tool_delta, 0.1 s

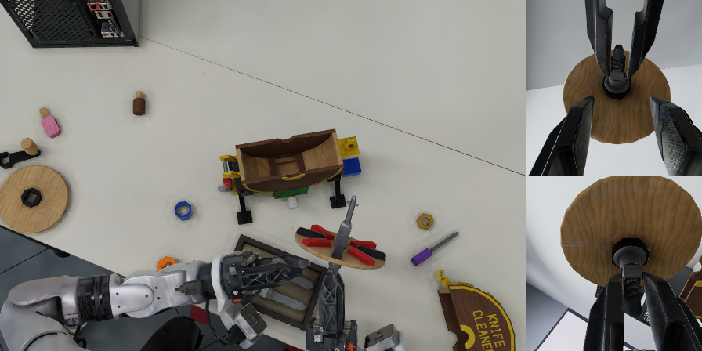R 85 739 105, -3 -43 90, 21 88 43, 12. L 43 753 118, 92 -38 8, 33 87 37, 41. Camera 942, 0 95 30, 100 0 0

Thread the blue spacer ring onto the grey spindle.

R500500500500500500488 L497499500501499501501
